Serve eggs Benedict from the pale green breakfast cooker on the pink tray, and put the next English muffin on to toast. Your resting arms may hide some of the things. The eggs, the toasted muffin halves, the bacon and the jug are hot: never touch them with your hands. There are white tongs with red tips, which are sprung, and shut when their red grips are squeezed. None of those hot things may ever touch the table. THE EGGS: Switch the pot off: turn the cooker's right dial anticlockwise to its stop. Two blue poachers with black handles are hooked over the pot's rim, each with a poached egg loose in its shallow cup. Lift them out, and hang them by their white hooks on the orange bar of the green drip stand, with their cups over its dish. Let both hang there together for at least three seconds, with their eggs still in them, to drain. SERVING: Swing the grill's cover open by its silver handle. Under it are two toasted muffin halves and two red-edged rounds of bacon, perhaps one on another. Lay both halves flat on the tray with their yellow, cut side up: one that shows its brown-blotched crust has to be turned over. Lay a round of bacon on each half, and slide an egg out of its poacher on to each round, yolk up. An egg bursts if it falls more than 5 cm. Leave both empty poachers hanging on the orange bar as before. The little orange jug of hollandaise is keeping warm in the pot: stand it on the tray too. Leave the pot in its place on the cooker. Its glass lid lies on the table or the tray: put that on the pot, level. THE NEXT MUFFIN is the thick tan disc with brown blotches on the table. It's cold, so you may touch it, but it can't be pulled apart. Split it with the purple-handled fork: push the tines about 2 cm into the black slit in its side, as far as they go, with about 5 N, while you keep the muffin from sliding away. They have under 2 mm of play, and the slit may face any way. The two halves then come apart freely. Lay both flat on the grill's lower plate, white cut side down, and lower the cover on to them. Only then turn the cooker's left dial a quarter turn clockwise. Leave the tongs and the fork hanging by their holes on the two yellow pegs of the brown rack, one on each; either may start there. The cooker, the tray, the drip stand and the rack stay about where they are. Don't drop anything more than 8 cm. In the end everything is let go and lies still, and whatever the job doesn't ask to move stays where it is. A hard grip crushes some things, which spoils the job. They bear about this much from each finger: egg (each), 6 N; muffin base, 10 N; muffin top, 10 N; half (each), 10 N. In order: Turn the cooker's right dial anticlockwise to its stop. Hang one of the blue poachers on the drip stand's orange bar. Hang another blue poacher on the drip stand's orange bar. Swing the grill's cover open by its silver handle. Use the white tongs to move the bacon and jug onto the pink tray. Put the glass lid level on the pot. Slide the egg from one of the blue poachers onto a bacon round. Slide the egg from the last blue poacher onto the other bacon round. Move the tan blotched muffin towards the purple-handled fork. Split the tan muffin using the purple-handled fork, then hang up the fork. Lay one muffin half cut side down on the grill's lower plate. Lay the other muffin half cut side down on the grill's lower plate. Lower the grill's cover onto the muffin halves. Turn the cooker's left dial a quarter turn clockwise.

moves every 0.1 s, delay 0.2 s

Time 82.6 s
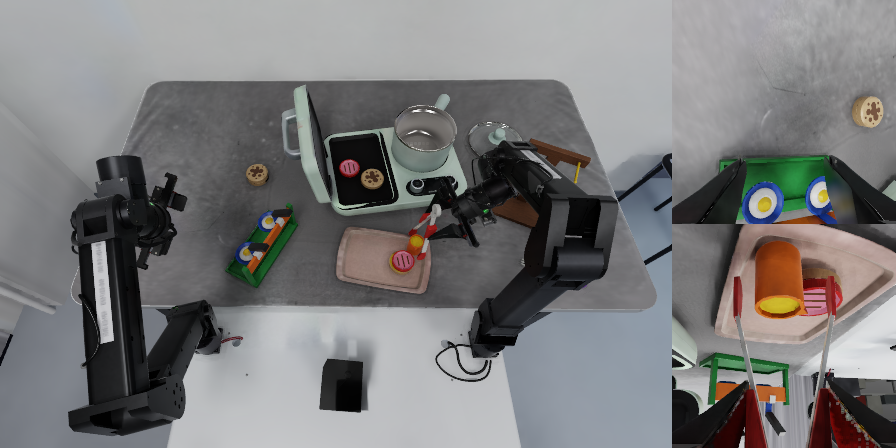C561 R548689349427567484519497402045 L419665342491587549534457584045

R500485500
R500479500
R500479500
R500479500500500501500
R500480500
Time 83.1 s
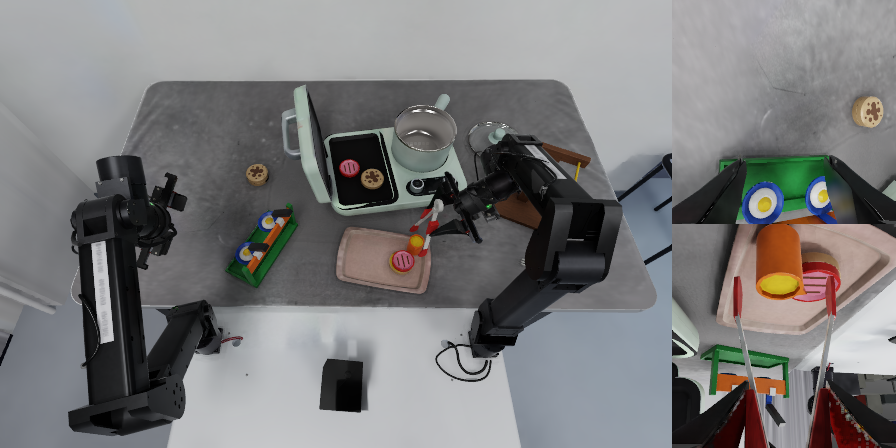C561 R548683349427567484519497402045 L419665342491587549534457584045

R495485504506497497500
R490490509512493494500
R487493514518489489500
R487495517521488486500
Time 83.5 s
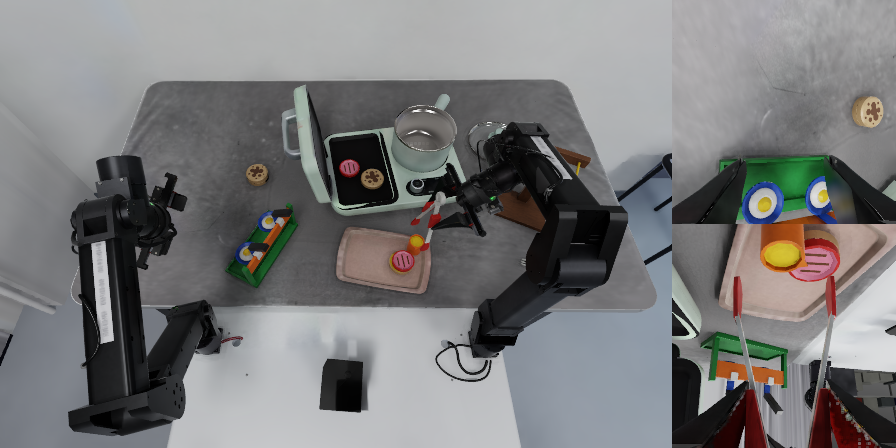C561 R546677350430570485524503403045 L419665342491587549534457584045

R488496517522487485500
R489498517522486484500
R490500518522484484500
R490501519523482484500
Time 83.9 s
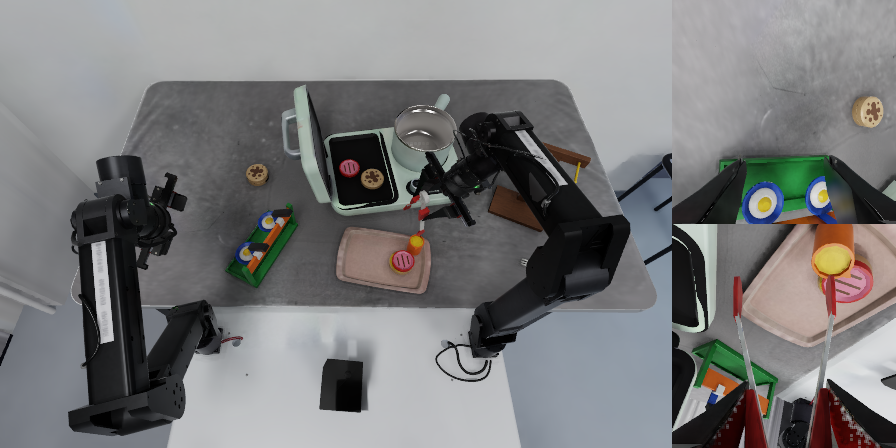C561 R541675354447585492544519412045 L419665342491587549534457584045

R491503519522481485500
R491504520522480485500
R491505521522479486500
R490505522522479486500
